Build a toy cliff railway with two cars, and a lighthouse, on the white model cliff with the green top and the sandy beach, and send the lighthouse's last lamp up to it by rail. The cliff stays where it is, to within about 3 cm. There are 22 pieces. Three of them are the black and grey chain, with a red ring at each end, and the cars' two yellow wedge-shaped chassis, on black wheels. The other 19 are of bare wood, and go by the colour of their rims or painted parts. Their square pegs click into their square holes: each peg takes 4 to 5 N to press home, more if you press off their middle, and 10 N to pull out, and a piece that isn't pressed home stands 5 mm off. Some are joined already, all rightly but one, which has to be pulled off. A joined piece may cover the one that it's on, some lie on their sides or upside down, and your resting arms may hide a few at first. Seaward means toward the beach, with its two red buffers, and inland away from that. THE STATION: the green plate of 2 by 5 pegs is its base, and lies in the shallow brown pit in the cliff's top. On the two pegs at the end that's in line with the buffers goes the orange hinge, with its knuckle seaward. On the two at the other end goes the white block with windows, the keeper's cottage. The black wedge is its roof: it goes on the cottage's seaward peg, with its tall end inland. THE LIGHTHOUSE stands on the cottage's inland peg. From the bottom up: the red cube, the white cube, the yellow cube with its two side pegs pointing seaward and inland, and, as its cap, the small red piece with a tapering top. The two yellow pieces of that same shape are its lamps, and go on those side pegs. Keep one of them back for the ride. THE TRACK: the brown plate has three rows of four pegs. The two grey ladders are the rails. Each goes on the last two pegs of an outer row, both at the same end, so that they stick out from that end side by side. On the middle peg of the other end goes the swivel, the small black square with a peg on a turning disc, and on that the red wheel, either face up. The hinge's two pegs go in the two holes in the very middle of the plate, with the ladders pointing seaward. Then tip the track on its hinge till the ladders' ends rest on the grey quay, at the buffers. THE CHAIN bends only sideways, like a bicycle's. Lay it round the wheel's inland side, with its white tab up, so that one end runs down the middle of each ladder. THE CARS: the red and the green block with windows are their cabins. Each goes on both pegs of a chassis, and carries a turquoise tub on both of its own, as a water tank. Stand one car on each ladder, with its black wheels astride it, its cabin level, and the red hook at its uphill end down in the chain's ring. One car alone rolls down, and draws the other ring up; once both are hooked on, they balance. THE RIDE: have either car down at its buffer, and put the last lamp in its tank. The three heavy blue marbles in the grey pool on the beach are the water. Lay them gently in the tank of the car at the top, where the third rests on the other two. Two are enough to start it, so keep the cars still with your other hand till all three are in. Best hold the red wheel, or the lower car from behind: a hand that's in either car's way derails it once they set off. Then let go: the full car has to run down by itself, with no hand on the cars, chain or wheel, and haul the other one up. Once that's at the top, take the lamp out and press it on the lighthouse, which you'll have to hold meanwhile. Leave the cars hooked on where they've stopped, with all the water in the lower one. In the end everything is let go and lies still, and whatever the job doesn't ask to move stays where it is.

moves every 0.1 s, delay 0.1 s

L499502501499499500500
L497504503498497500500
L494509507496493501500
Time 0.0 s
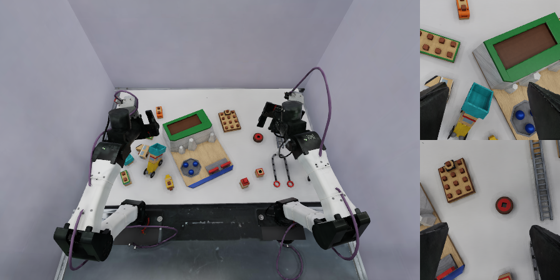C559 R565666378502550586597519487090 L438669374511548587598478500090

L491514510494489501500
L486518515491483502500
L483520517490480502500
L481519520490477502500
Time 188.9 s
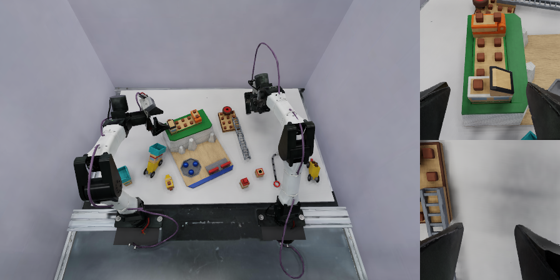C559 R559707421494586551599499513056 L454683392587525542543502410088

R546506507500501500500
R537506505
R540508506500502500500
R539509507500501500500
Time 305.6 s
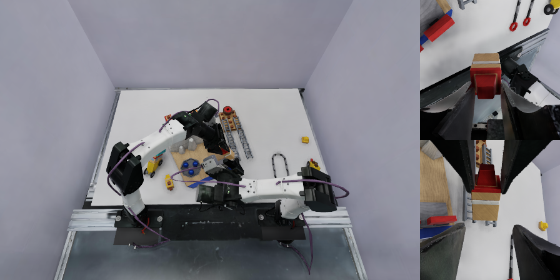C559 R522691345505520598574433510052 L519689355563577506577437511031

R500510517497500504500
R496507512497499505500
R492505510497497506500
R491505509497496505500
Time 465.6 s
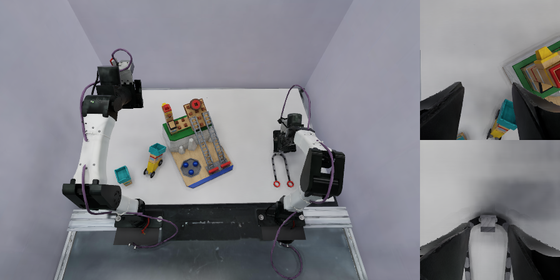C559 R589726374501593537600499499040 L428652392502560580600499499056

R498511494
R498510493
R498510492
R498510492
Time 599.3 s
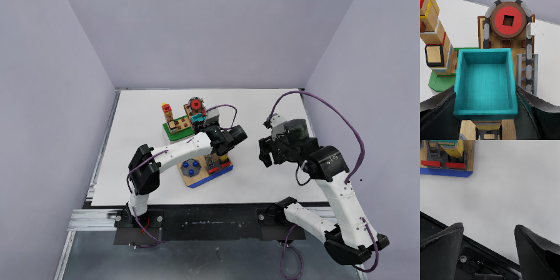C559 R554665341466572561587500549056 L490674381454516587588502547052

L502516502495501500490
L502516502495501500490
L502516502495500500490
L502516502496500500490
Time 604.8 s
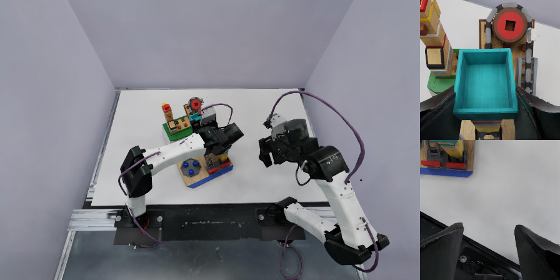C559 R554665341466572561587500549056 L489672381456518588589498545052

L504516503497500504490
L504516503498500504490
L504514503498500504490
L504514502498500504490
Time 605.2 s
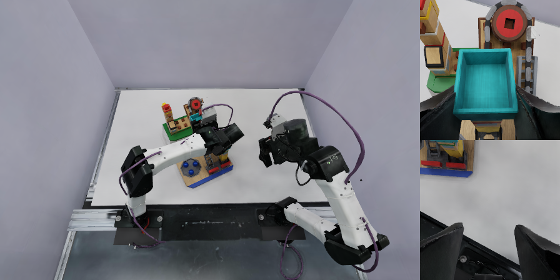C559 R554665341466572561587500549056 L489673381456518588589499545052

L504512502498500503490
L504512502498500503490
L504512502498500503490
L504512502498500503490
L504512502498500503490
L504512502498500503490
L503511502498500503490
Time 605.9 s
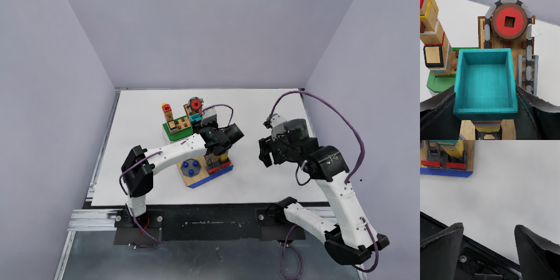C559 R554665341466572561587500549056 L489674381456518588589500545052

L502508502
L502507502
L502507502
L502507502
L501507502
L500505503499499500490
L499504503498499499490
L499504502
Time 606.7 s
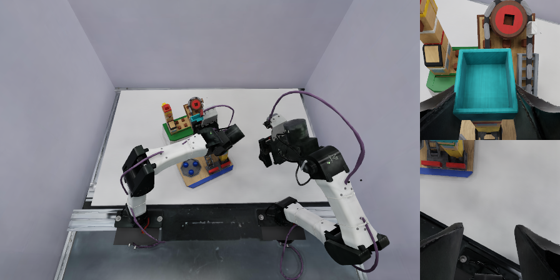C559 R554665341466572561587500549056 L490675381456518588589501545052

L498504502498499498490
L499505501
L500507500
L500507500
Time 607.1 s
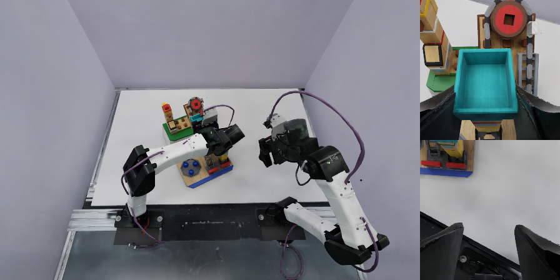C559 R554665341466572561587500549056 L490675381455518588589500545052

L500507500
L500507500
L500507500
L500507500
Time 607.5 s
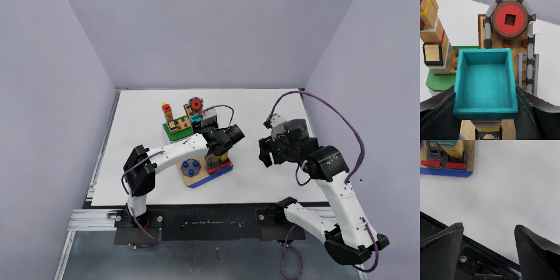C559 R554665341466572561587500549056 L489675381455518588589499546052

L501507500
L500507500
L500507500
L500507500
L501507500
L500507500
L501507500
L501507500
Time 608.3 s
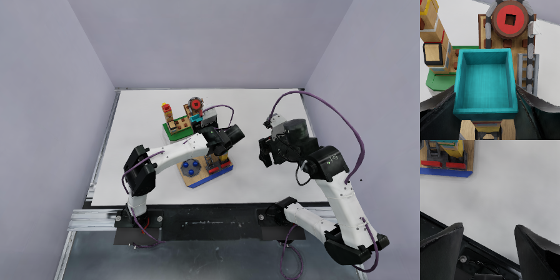C559 R554665341466572561587500549056 L489675381455518588589499546052

L500507500
L500503500499500500490
L499498500501500500490
L499498500501500500526
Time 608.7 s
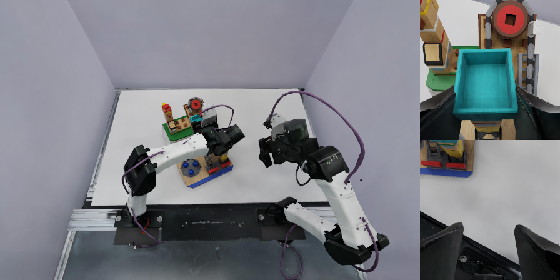C559 R554665341466572561587500549056 L489675381455518587589499546052

L499499500500500500526
L499499500500500500522
hold
hold
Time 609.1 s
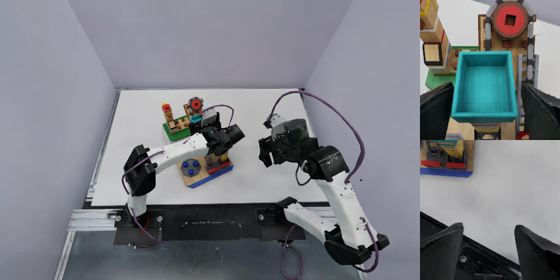C559 R554665341466572561587500549056 L489675381455518587589499546076

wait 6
L500496499
L500494498501500500500
L502486496502500499500
L503478493503500498500
L505468491504500497500
L506463490505500496500
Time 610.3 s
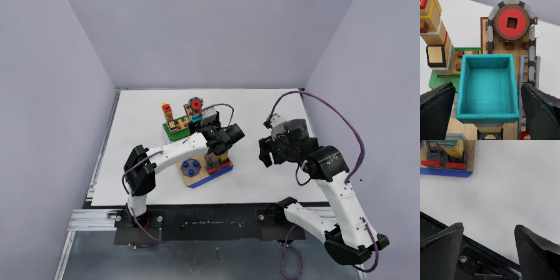C559 R554665341466572561587500549056 L489672381455518587589499546076

L503466490503500497500
L498469491501500498500
L486470497497500498480
L479471502492501498480
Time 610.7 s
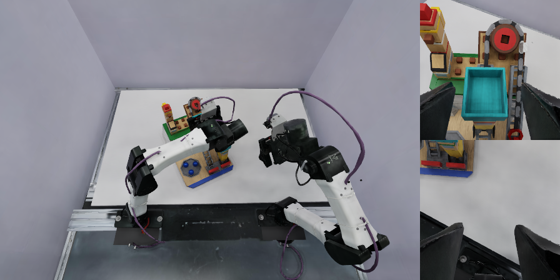C559 R554665341466572561587500549056 L490662379456518588588493546074

L469470508487502496485
L460462512483502493500
L456462512482503490500
L457468511480505490500
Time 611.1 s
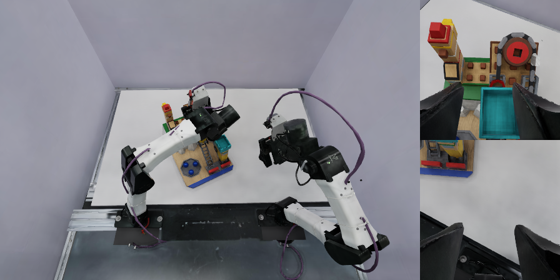C559 R554665341466572561587500549056 L483658383454527585588497548057

L471484503483506494500
L475496502482507495500
L479503501483507496500
L479503503483507495500
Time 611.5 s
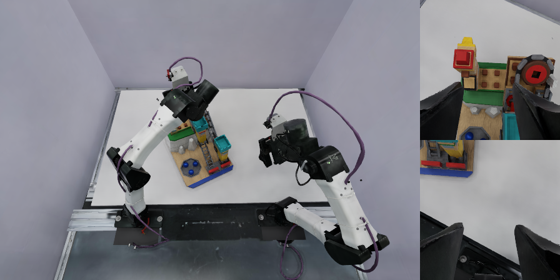C559 R554665341466572561587500549056 L470651388457545578587498549057

L484500503488505495500
L489500502490505495500
L494505502491505496500
L495506503491505496500
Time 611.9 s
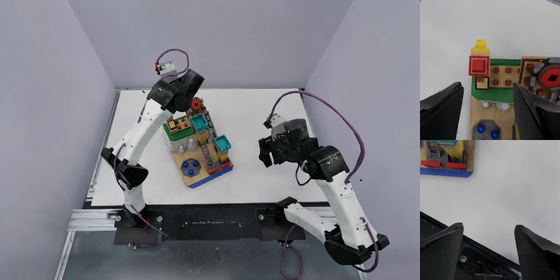C559 R554665341466572561587500549056 L462651390460555573588500548057

L494504505492504496500
L495502504494503496500
L498501503495503497500
L498502502495503497500
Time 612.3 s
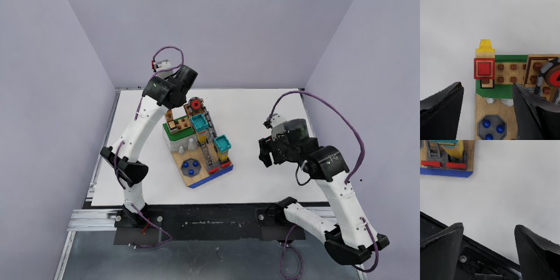C559 R554665341466572561587500549056 L459653391463561569589502546057

L498500503496503497500
L497500503496502497500
L499499502497502497500
L502499501498502497500
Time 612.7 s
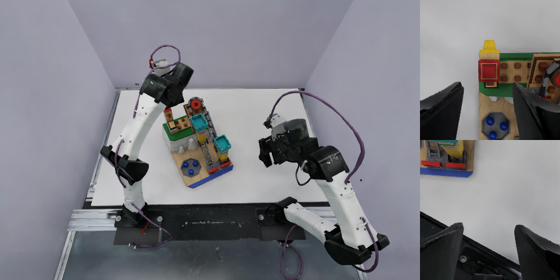C559 R554665341466572561587500549056 L457653392463564567589503546057

L504499500499502497500
L504499500500502498500
L504498500
L504498501
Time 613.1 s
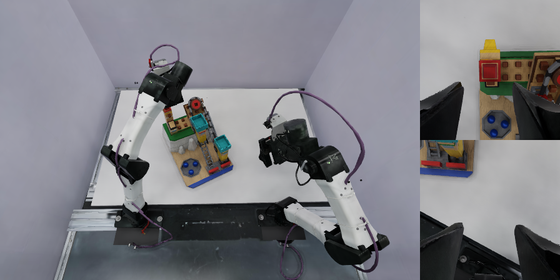C559 R554665341466572561587500549056 L457654392464566566589503545057

L504498501
L504498501
L504498501
L504498501
L504498501
L504498501
L503497501
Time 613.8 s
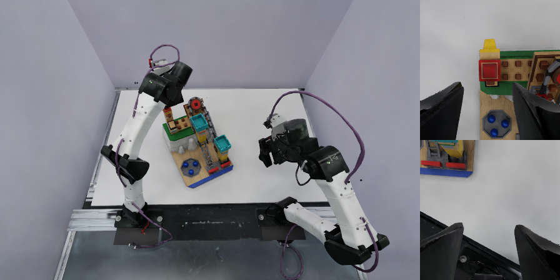C559 R554665341466572561587500549056 L457654392465566566590503544057

L503497501
L503497501
L503497501
L503497501
L503497501
L503497501
L502497501
L502497501
L502497501
L502497501
L502497501
L502497501
L502498501
L501499502
L500504503
L499508504502499499500
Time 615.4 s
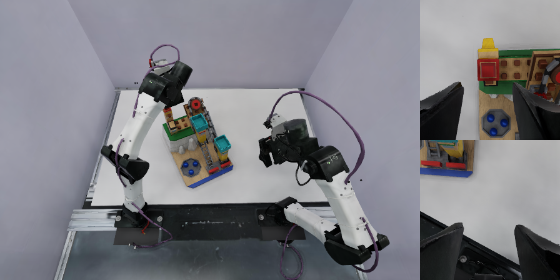C559 R554665341466572561587500549056 L457654392466567566590502544057

L498514504
L496513504503499498500
L495511504504499497500
L495508505505499497500
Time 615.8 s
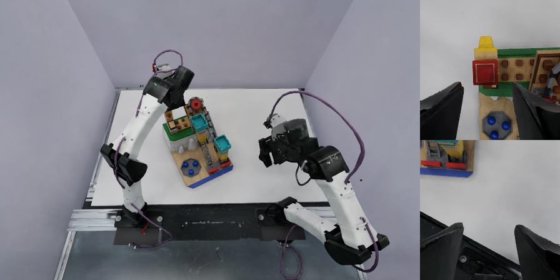C559 R554665341466572561587500549056 L457661393465568564590505544057

L497502505505499497500
L498502505505499498500
L498503504504499498500
L496505502503499499500
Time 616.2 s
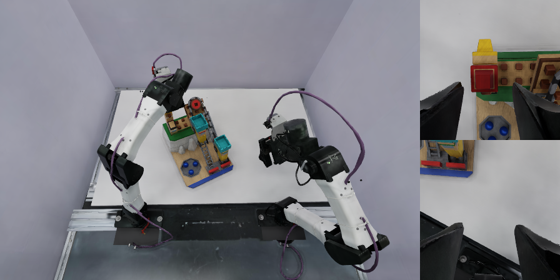C559 R554665341466572561587500549056 L457664394465567566589503545057

L495502501503499499500
L495500501503500499500
L496500500503500499500
L496500500503500499500
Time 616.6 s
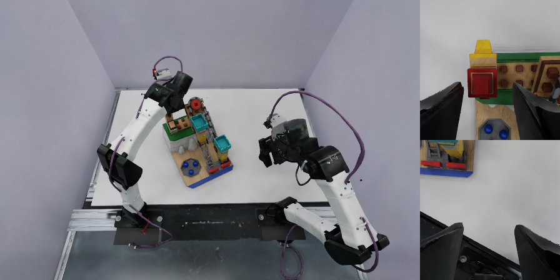C559 R554665341466572561587500549056 L457667395465567566589503545057

L496500499
L496500500
L496498499
L496497499
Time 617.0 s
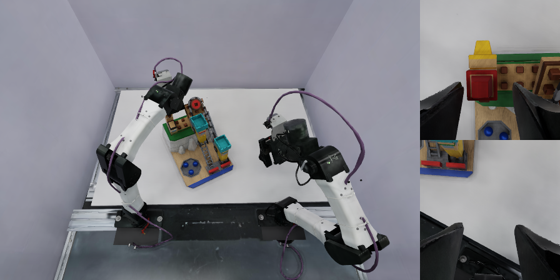C559 R554665341466572561587499549056 L457668395465566566590503544057

L496496498
L496496497
L496496497
L496496497
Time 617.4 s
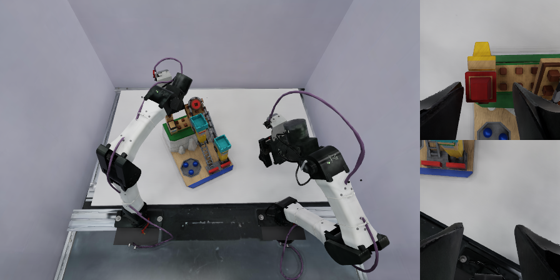C559 R554665341466572561587499549056 L457668396465566567590502544057

L496496497
L496496497
L496496497
L496496497
L498497498
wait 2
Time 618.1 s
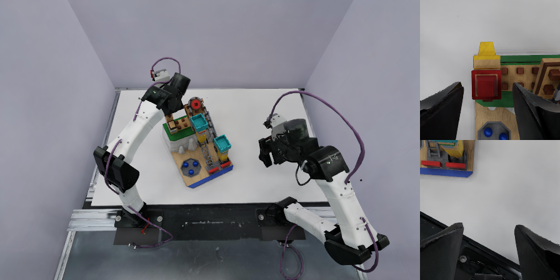C559 R554665341466572561587499549056 L456667395466565568589501545057

L500503501
L500503501
L500503501
L500502500
hold
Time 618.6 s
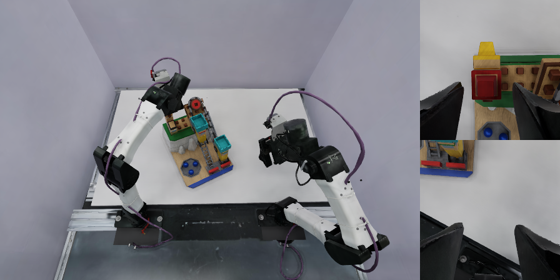C559 R554665341466572561587499549056 L456667395466565568589501545057

L500501500499500500461
L500501500499500500461
L500501500499500500472
L500501500499500500488
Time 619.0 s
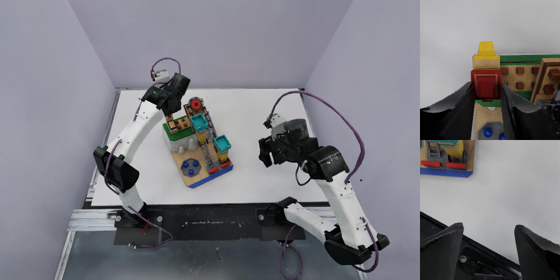C559 R554665341466572561587499549056 L456667395466565568589501545031

L500501500499500500488
L500501500499500500488
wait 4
L500502500
L500503500498500500490
L499507500495500500490
L499511500492500500490
L498515499490501500490
L498518498489501500490
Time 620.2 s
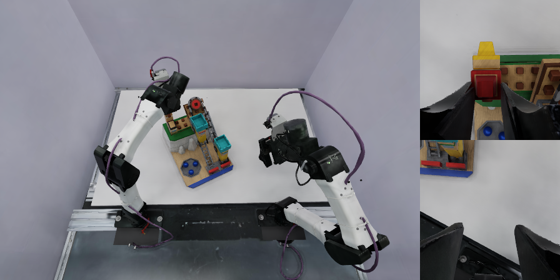C559 R554665341466572561587499549056 L455667396467567566589500545031

L499519495489502500490
L499522495487502501490
L500525493486502502490
L500526492485502502490
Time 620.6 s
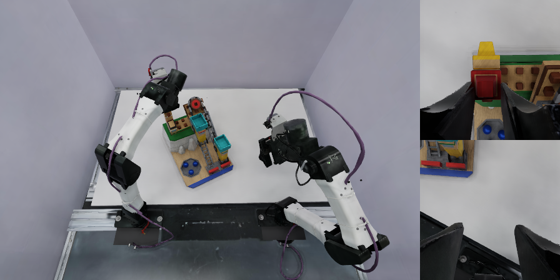C559 R554665341466572561587499549056 L454668397468570564589499545031

L500527491486502502490
L499527490486502503490
L500527489486502503490
L500527489487502503490
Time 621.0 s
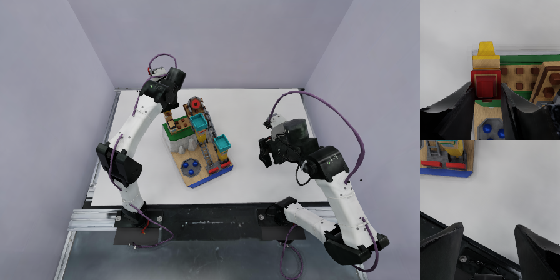C559 R554665341466572561587499549056 L454668398469571563589500545031

L500526489487502503490
L500526489487502503490
L500527489487502503490
L500526489487502503490
L500526489488502503490
L501526489487502503490
L500518493492501502490
L499509496495501501490
L499501499499500500490
L499493502503500499490
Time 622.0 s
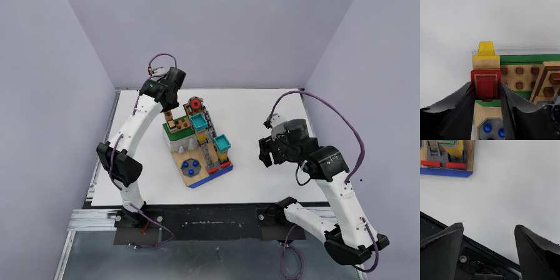C559 R554665341466572561587499549056 L454668398469571563590500545031

L499494502503500499526
L500494502503500499526
L499495502503500499523
L500495501
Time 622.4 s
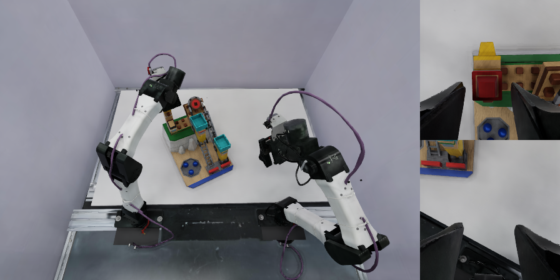C559 R554665341466572561587499549056 L454668398469572563590499545054

L501494501
L501495501
L501494501
L501495501
L501494501
L501494501
L501494501
L501495501
L501494501
L501495501
L500495500
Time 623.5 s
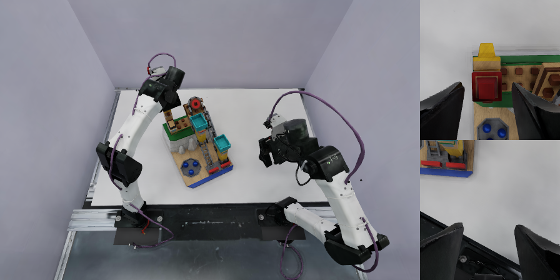C559 R554665341466572561587499549056 L454668398470572563590499544056

L500495500
L500495500
L500495500
L500496500
L500496500
L500496500
L500496500
L500496500
L500496500
L500496500
L500496500
L500497500
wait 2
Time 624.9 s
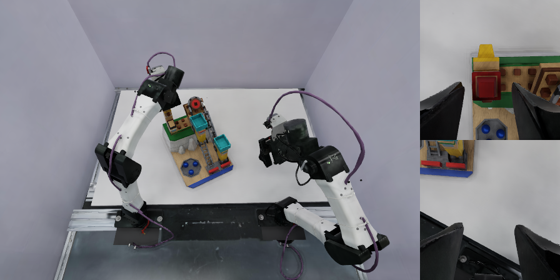C559 R554665341466572561587499549056 L454666398471570565590497544056

L500502500
L500503500
L500502500
hold
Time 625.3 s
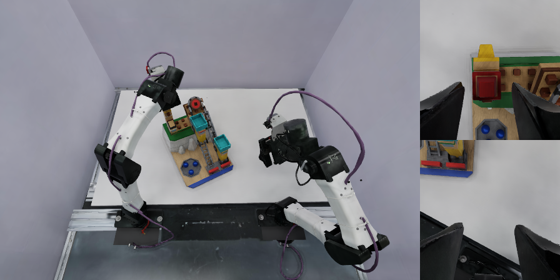C559 R554665341466572561587499549056 L454666398471570565590497544056

hold
hold
R502501501500501500489 L501498499
R504502503500502500489 L501494499
R511507508500503500491 L502484497501499500500
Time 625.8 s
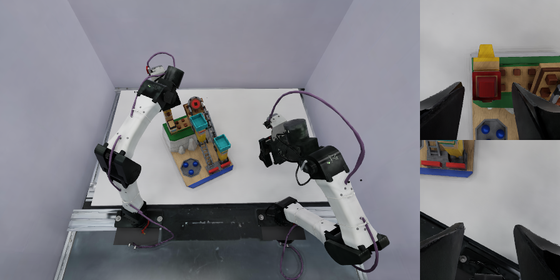C559 R554665341466572561587499549050 L454667398471570565590497544056

R517511512499505500500 L502473495503499500500
R524518517499506500500 L503467494503499500500
R526521521498505500500 L503471493502499501500
R528522524499504500500 L503481493
